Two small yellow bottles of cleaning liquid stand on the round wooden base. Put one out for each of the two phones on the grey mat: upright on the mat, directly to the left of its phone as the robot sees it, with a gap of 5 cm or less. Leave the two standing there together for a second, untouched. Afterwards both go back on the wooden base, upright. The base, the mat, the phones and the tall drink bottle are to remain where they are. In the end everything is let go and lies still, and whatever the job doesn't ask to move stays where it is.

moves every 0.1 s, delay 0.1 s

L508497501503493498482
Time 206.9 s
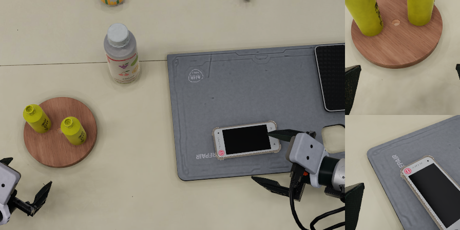C572 R538718300417545533537500593082e578698238 L435724294537558572586507450082e432700218

L516493503507487495482
L522489503510482493491
L521487504511480493500
L522488503511479493500
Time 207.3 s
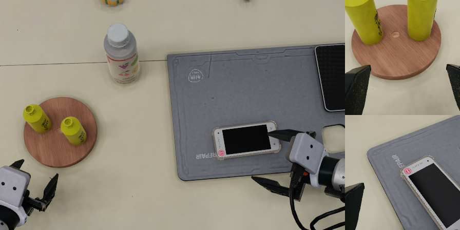C572 R538718300417545533537500593082e578698238 L440722296527549583594505466065e437705216

L523488503511479493500
L526489503508485494500
L527489504506490496500
L520493502503496499500
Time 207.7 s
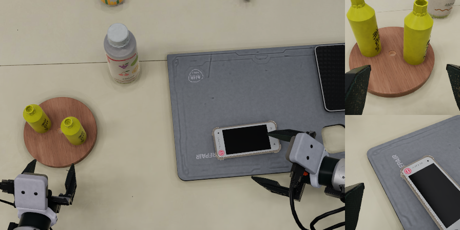C572 R538718300417545533537500593082e578698238 L447718297509537593600499491065e449713214

L512498500
L506500500
L505500500
L506500500
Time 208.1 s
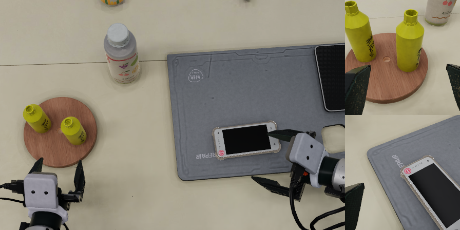C572 R538718300417545533537500593082e578698238 L449717298506535593600499494065e451715215

L506500500
L505500500
L502500500
hold
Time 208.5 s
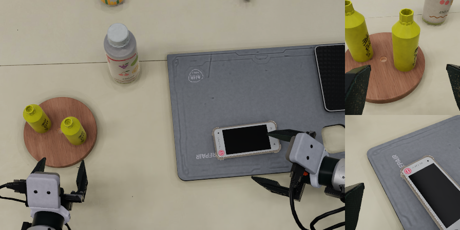C572 R538718300417545533537500593082e578698238 L451717298507535593600499493065e451715215

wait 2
L501506509
L502512518
L502520530
L503525537
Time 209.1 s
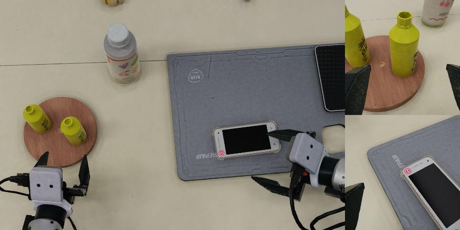C572 R538718300417545533537500593082e578698238 L451719302508534594600499492065e451716219

L503524538
L503521536
L502514527
L501510520
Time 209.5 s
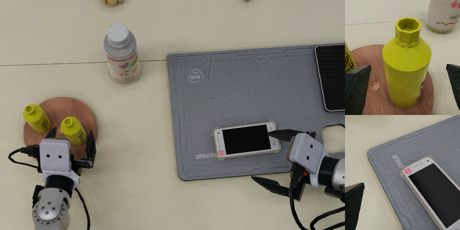C572 R538718300417545533537500593082e578698238 L452726315508535593600499492065e452717229

L500505510500500500460
L500502505500500500460
L500499502501500500460
L501499502501500500465
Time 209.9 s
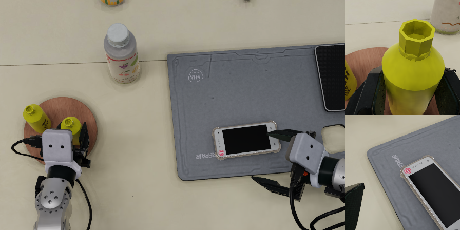C572 R538718300417545533537500593082e578698238 L452728319507536593600499493036e452717232

L501499502501500500465
L501499501500500500465
L500493501
L500486501
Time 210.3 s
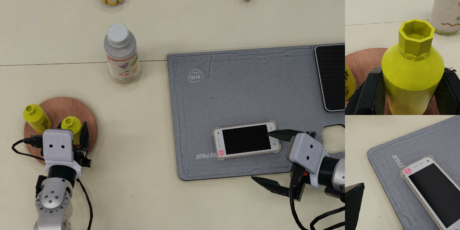C572 R538718300417545533537500593082e578698238 L452728319507536593600499493036e452717233

L500477501
L498472501
L498481500
L498491499
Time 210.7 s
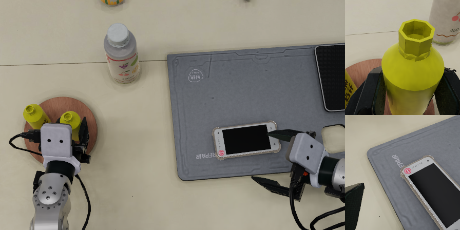C572 R538718300417545533537500593082e578698238 L453721319508536593600499492036e451716235

L498496499
L498496500
L498497500
L498497501
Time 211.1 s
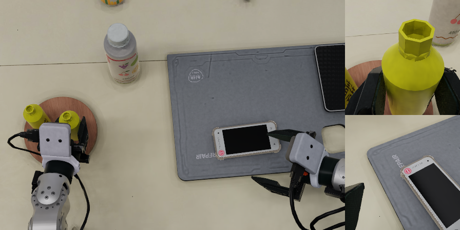C572 R538718300417545533537500593082e578698238 L453720319508536593600499492036e451716236

L499497501
L499498500
hold
hold
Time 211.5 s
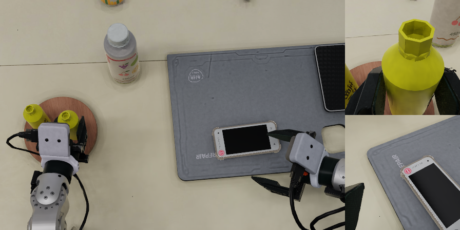C572 R538718300417545533537500593082e578698238 L452720319507536593600499493036e451716236

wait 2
L511500499500503500490
L522500498500506500490
L540501497500512500490
L551503496500516500490
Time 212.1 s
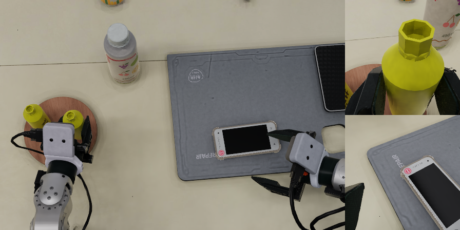C572 R538718300417545533537500593082e578698238 L457719319511535593599499488036e451716236

L562502495500521500490
L569501494500524501490
L574501493500527501490
L575503492500527500490
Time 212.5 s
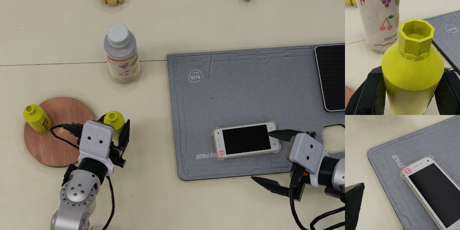C572 R538718300417545533537500593082e578698238 L477719318534535588593500464036e453717239

L569505492499524500490
L564505492499521500490
L552506493499515501490
L542508494499509501490
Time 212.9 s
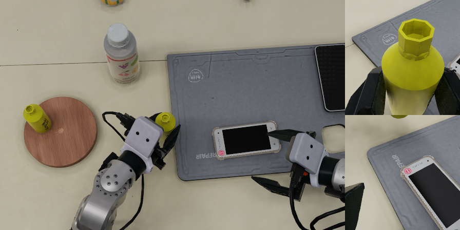C572 R538718300417545533537500593082e578698238 L501719317556534575580500440036e457716245

L530514496499504500490
L522519498
L513521499
L508522499
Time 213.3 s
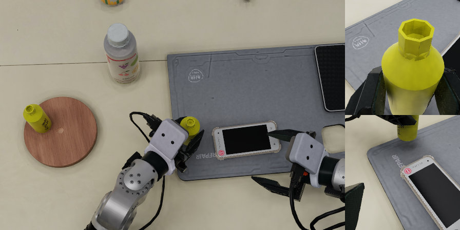C572 R538718300417545533537500593082e578698238 L510724316560535571577499436036e461716246

L505515499
L504508499
L504503498501501500529
L504502498500501500529
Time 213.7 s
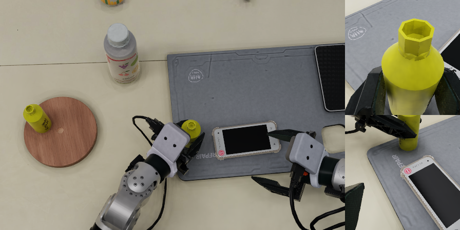C572 R538718300417545533537500593082e578698238 L510729316560535572577500436038e461717245

L504502498500501500524
L504503498499501500506
L504502498
L502502498
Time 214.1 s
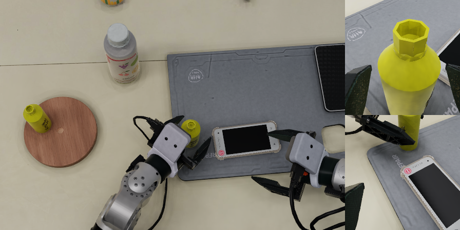C572 R538718300417545533537500593082e578698238 L511729316560535572577500436064e461717245

L502501498
hold
hold
hold
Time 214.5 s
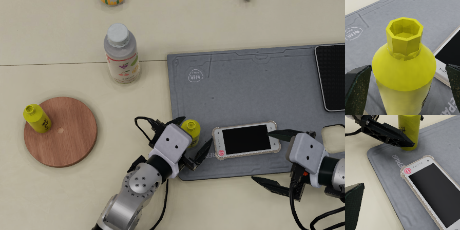C572 R538718300417545533537500593082e578698238 L511729316560535571576500435064e461717244

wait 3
L492497493
L484494485
L471489480501498500500
L462486479501495499500
L453484485501488499500
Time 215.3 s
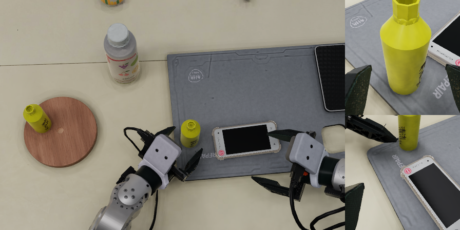C572 R538718300417545533537500593082e578698238 L505729310559536572577500437064e457718239

L448483492502483499500
L439484498502477499500
L433486501502473500500
R490500500501508501482 L431486502501471500500
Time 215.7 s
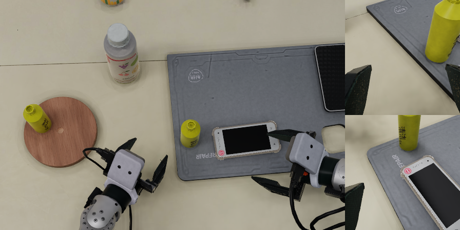C572 R538718300417545533537500593082e577699238 L486725305543536583589499455064e453717228

R480500501502516503482 L431487502501471500500
R474498501503523504491 L430489501500471501500
R473495502504526505500 L428490500500470501500
R472496500504527505500 L431491499499473501500
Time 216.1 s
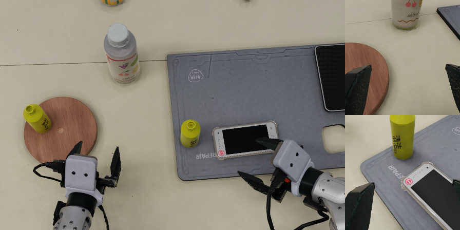C572 R531719300425542551556500583065e574704234 L463720306511535593599500488064e454717223

R471498499504527504500 L434492498499476500500
R470500498503520502500 L446493498500483500500
R471501498502514500500 L456496498499488500500
R480502497500507500500 L474500498499494500500
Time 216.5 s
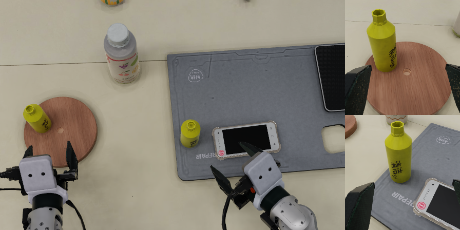C572 R521717301441535573578501562065e564712229 L442717305486535593599500515064e454718224

R489501497 L487500499
R495501497 L495501499
R495500498 L497501499
R495500498 L497501499
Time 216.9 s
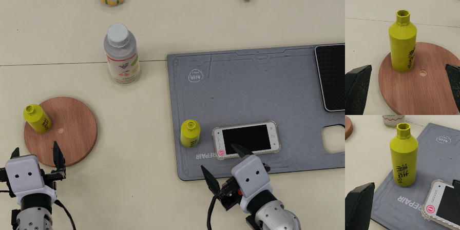C572 R519718300445535576581501558065e560714230 L438717304483535592598500518064e453717225

R496500498 L497501499
R497499498 L498501500
R498499499
hold
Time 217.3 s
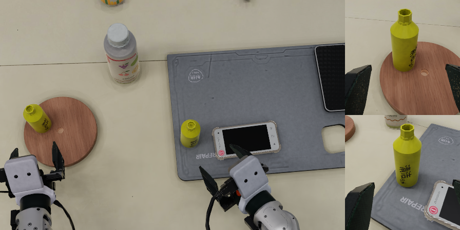C572 R518718300444535575581501559065e560714230 L437717304483535592598500518064e453717225

hold
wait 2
R495507508 L498506509
R489513515 L497512518
R482520526 L496519531
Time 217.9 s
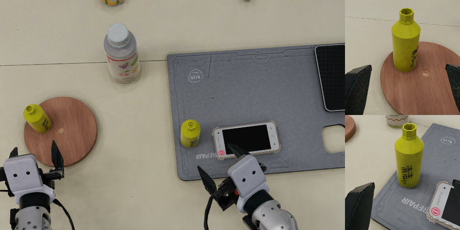C572 R517719301444535575581502559065e559715231 L437718306483535592598499519064e453717226

R478524532 L495523538
R478523533 L494521539
R480520531 L495518537
R485513524 L496512528
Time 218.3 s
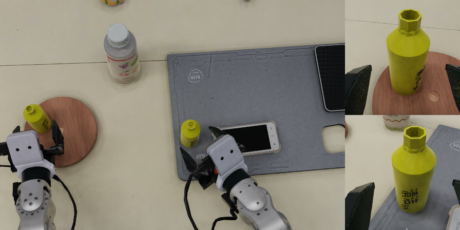C572 R509726312444535575581502559065e554716239 L434725319483535592598499518064e452717234

R489509519 L498508521
R494504510501500499460 L499503512500501501460
R497500505501500499460 L501499507500501501460
R498497502501500500460 L502497503501501501460
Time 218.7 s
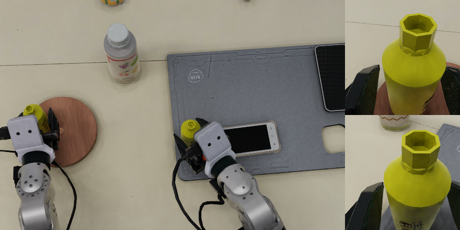C572 R505729317445536575581501559042e550716244 L433729325483537592598499518043e451716240

R499497502501500500466 L502496503501501501465
R499497502501500500466 L502495503501501501465
R500497502501500500466 L502495503501500501465
R499490501 L502489502
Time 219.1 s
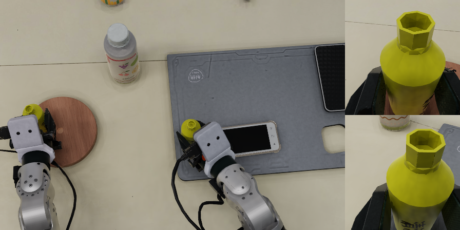C572 R505729317445536575581501559035e550716244 L433729325483537592598500518036e451716240

R499485501 L501484502
R500477501 L501477501
R500473501 L499473500
R500482499 L499481500
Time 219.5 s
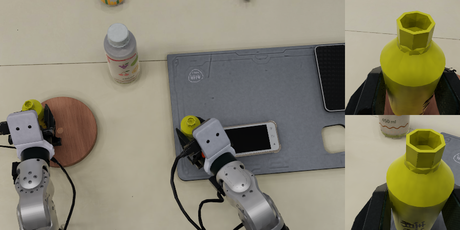C572 R505724318445536575581499559035e550715246 L434724326483536592598501517036e451715242

R501492499 L499491500
R500497499 L499498500
R500498500 L499497500
R500498500 L499497500
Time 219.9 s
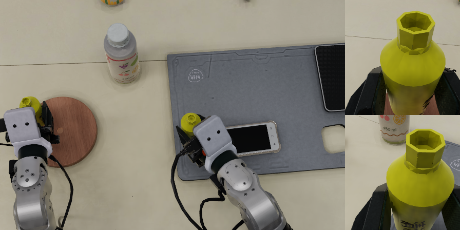C572 R505721318445536575581499559035e549715248 L434721325484537592598501517036e450714243

R500498501 L499497500
R500498500 L499498500
hold
hold
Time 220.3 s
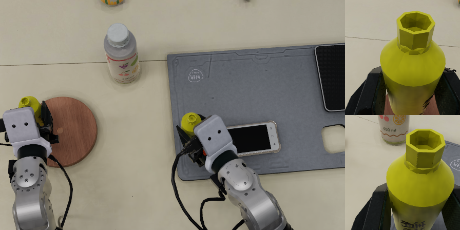C572 R505721318445536575581500559035e549715248 L433720325483536592598500518036e450714243

hold
hold
R509500505500503500490 L512500499500503500490
R518500509500506500490 L524500497500506500490
R533501516500512500490 L543501494500512500490
